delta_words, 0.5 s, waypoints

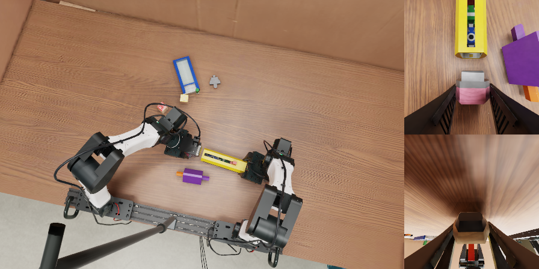R 146 1149 158, -48 86 15, -31 -1 -95, 50. L -59 1150 223, 46 87 -17, -31 -2 -95, 50. Camera 1172, 0 97 24, 100 0 0

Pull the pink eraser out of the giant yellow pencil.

R close 7 L left 86 up 22 near 46 tipaway 1 tipleft 3 close 7
